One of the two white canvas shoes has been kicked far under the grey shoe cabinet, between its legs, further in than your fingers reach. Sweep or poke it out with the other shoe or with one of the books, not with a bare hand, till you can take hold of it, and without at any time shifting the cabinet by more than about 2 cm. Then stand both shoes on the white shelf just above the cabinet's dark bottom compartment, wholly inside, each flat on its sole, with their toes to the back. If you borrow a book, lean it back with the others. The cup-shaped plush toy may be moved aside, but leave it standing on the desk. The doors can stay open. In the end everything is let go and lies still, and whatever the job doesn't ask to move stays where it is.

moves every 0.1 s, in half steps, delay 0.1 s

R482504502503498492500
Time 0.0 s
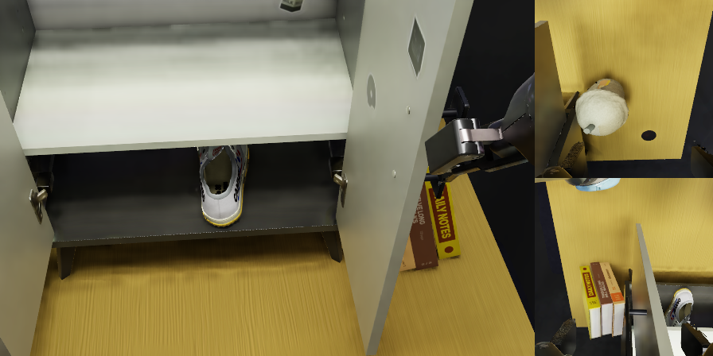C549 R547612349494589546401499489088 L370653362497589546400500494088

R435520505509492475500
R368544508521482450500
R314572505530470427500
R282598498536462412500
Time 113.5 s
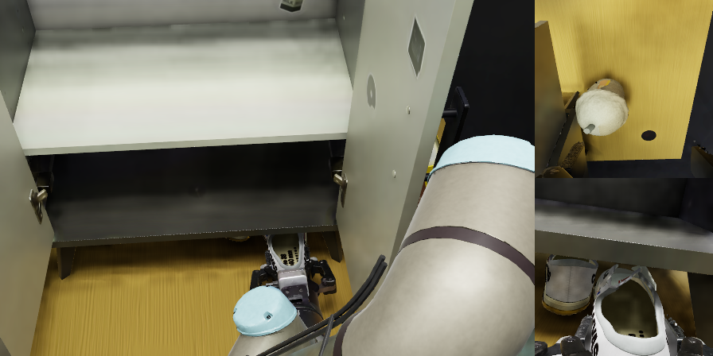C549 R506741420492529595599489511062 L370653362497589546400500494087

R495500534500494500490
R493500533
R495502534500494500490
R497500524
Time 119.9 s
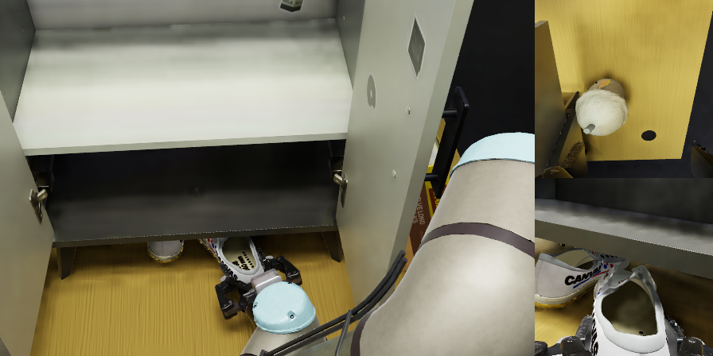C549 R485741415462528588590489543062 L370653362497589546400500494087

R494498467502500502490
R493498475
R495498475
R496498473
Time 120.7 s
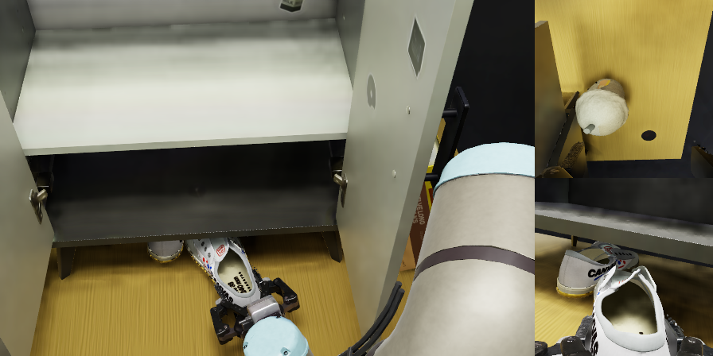C549 R484740404461527588590490542062 L370653362497589546400500494087

R494498467
R495498475
R496498473
R494498471
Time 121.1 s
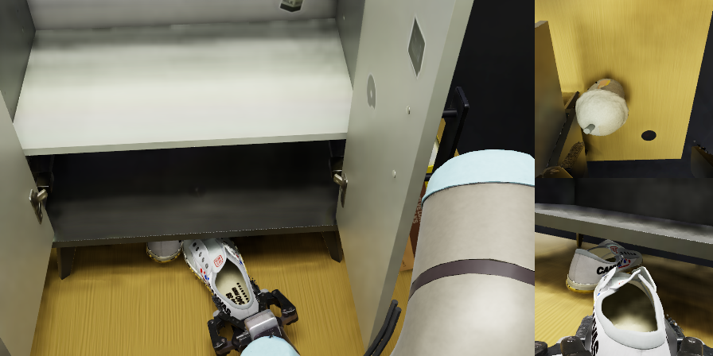C549 R483740399461526588590490542062 L370653362497589546400500494087

R492498467502500500490
R492500469
R492500469
R492500467
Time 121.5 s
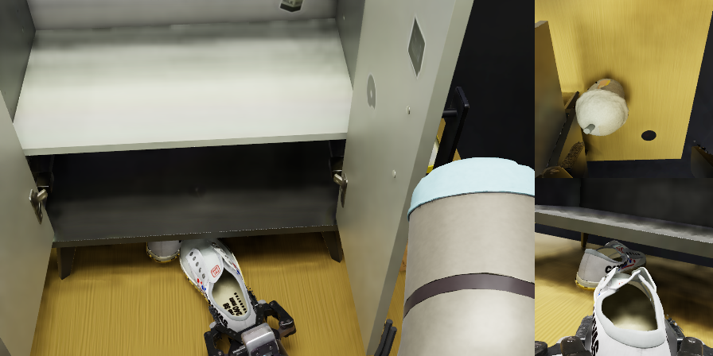C549 R482740393461525589590489542062 L370653362497589546400500494087

R492500467502502502490
R494500473
R489500476
R485500478
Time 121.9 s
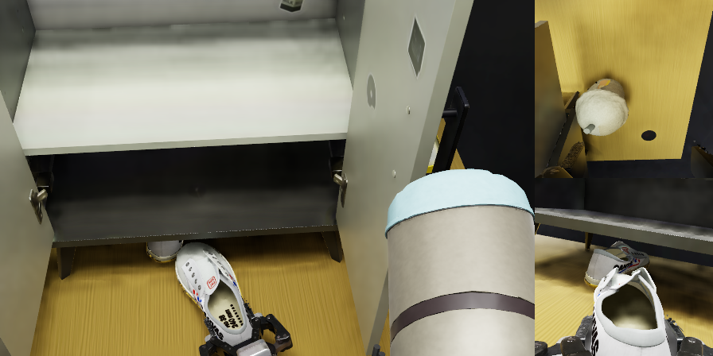C549 R480740388462524589591490541062 L370653362497589546400500494087

R480500473
R480500473
R480500473
R480500473502502500490
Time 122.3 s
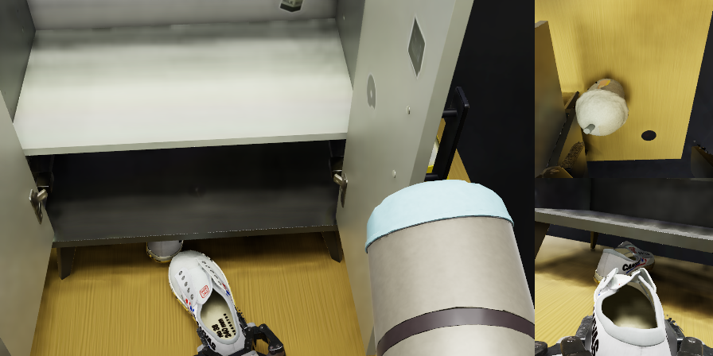C549 R477740383462524589591490541062 L370653362497589546400500494087

R478500473
R483500479
R480500483
R476500485
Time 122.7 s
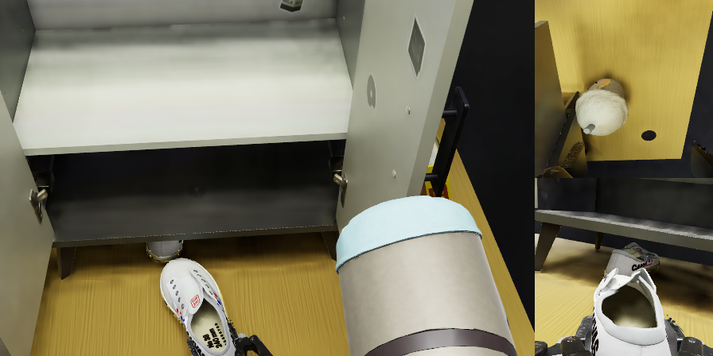C549 R474740379463523590591490540062 L370653362497589546400500494087

R470500482
R470500482502502500490
R470500482
R470500482
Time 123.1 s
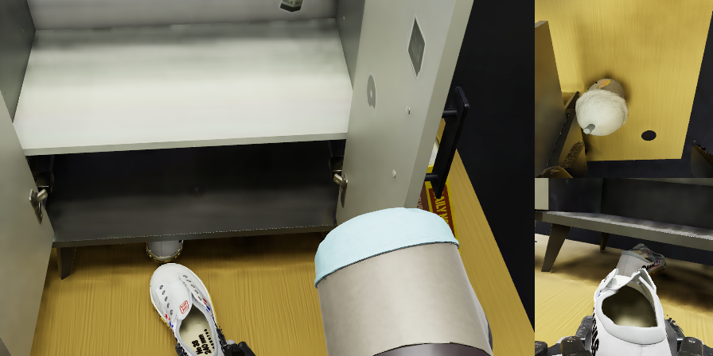C549 R469740376463523590591489540062 L370653362497589546400500494087

R472500482
R478500487500502500490
R475500491
R473500492
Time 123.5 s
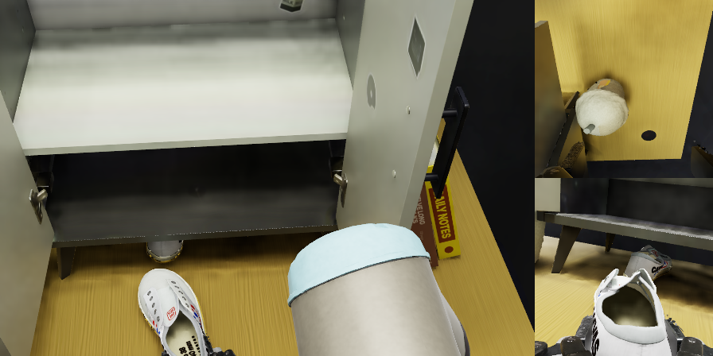C549 R465739374464523591592489539062 L370653362497589546400500494087

R467500491502502500490
R467500491
R467500493
R467500493500502502490
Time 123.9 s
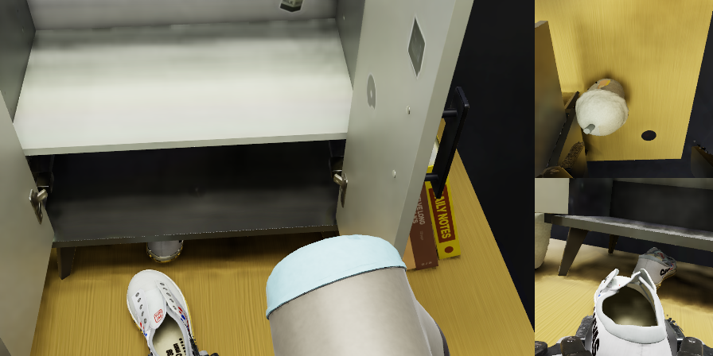C549 R459739372465522591592489538062 L370653362497589546400500494087

R467500493
R473502492
R476502497502502500490
R480502501
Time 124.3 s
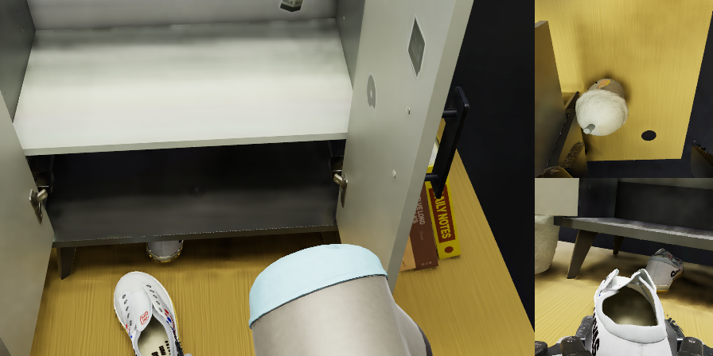C549 R454739371466522592592490537062 L370653362497589546400500494087

R477500503
R481500503
R482500502
R486500502500502498490
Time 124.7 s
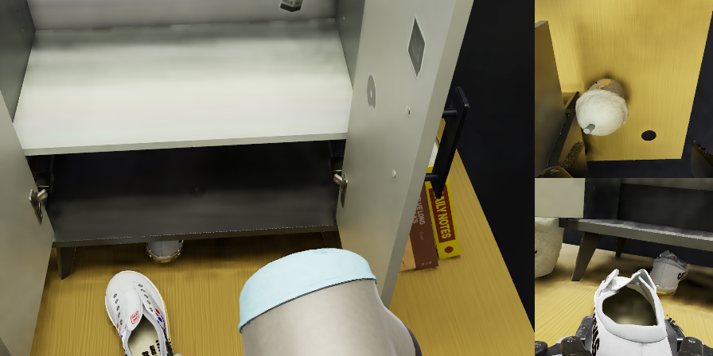C549 R450739372467521592593490536062 L370653362497589546400500494087

R486502502
R485502504
R488502502
R490500503
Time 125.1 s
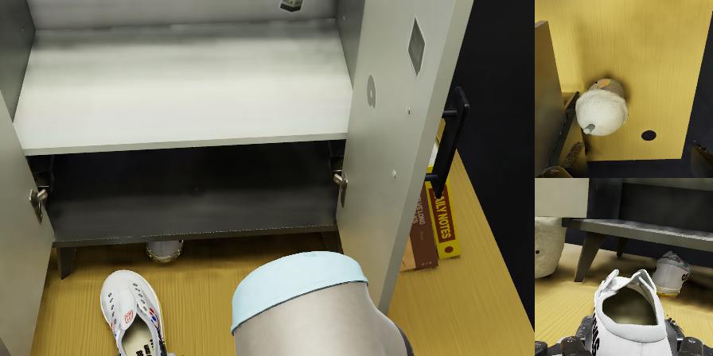C549 R448739372467521592593489535062 L370653362497589546400500494087

R492500501
R492500503
R490500501500502500490
R492502501
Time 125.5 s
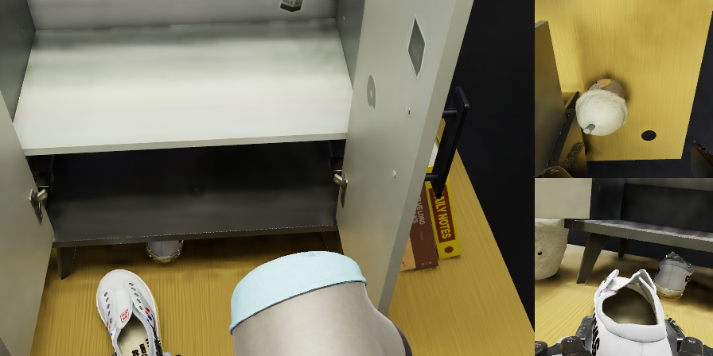C549 R446739372468521592593489535062 L370653362497589546400500494087

R494502501
R494502501
R492500501
R492500501
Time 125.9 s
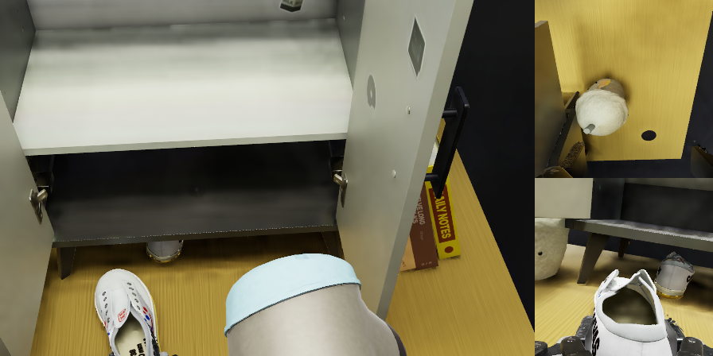C549 R445739373468521592593489534062 L370653362497589546400500494087

R494500501
R496502501
R494502501
R494502501
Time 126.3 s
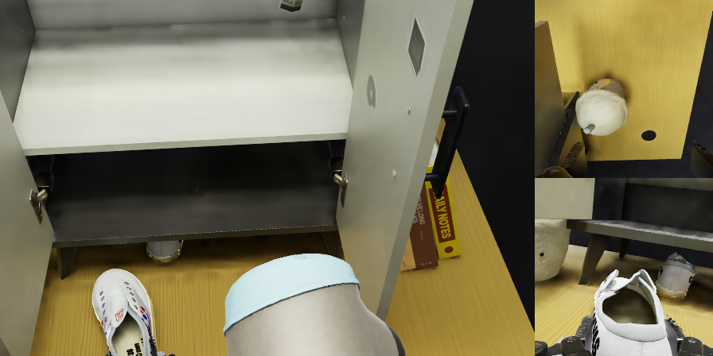C549 R444739373468521592593489534062 L370653362497589546400500494087

R494502501
R494502501
R494500501
hold
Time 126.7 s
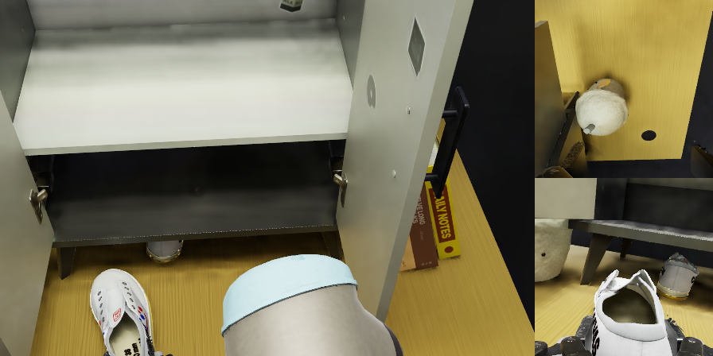C549 R443739373468521592593490534062 L370653362497589546400500494087

hold
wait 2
R498502512500502500490
R495502524502504500490
R494502531
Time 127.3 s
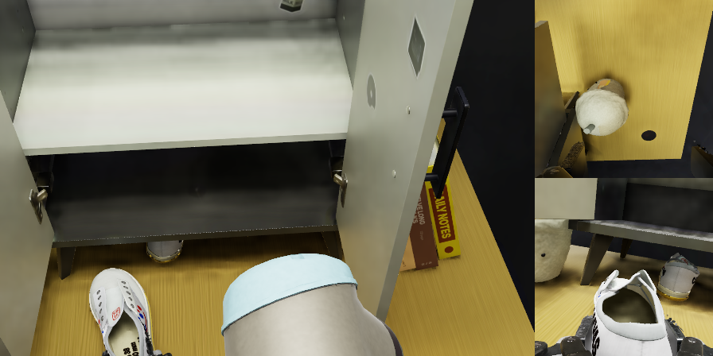C549 R443739374469521593594489534062 L370653362497589546400500494087

R492502531
R494502531500502500490
R492500525
R494500525500504502490
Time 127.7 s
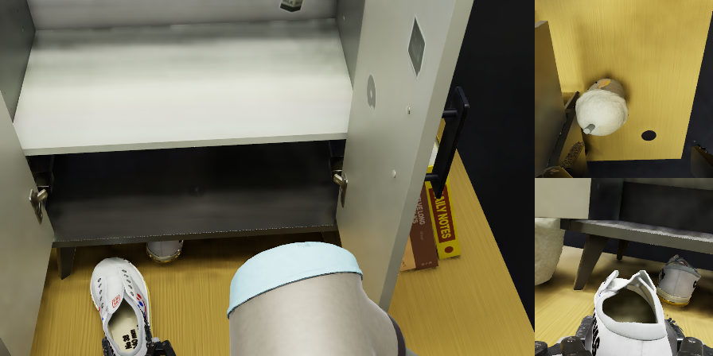C549 R442740380470520593594489532062 L370653362497589546400500494087

R494502527
R493502533502504500490
R491502533
R492502531
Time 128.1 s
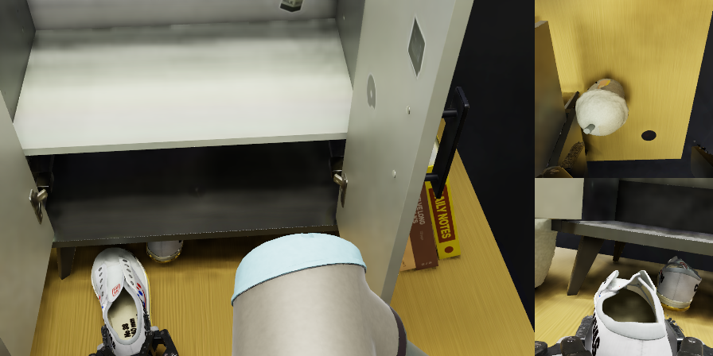C549 R440740386473519594595489530062 L370653362497589546400500494087

R494502525
R494502525500502502490
R494502527502504502490
R492502531
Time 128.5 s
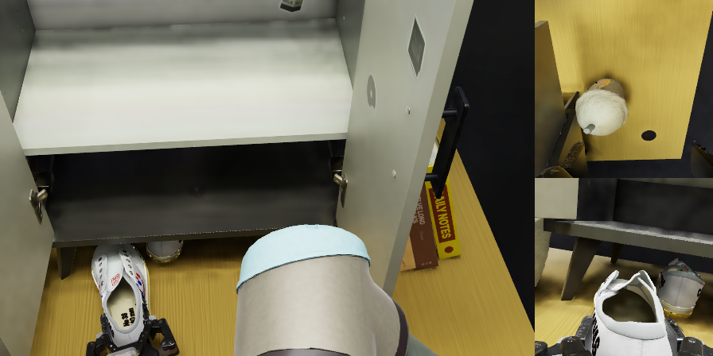C549 R439740391473519595595490529062 L370653362497589546400500494087

R494502531
R493502533500502500490
R494502527
R492502525500504500490
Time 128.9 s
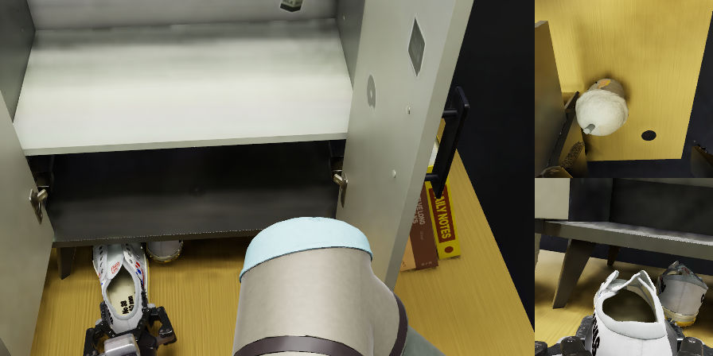C549 R438740397475518595596490527062 L370653362497589546400500494087

R494502527
R494502531502504500490
R493502533
R492502531
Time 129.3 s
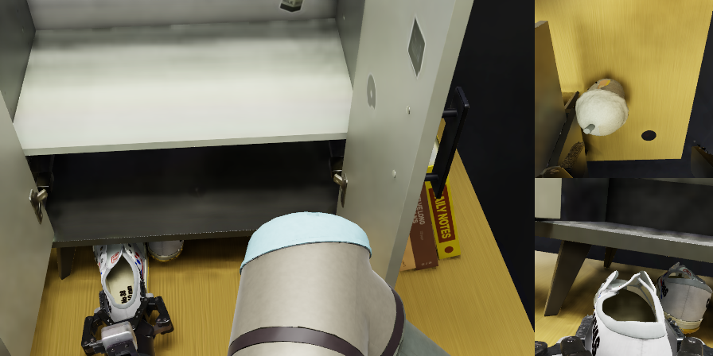C549 R437740402477518596596490525062 L370653362497589546400500494087

R494502525
R494502525500502500490
R494502527
R493502533502504500490
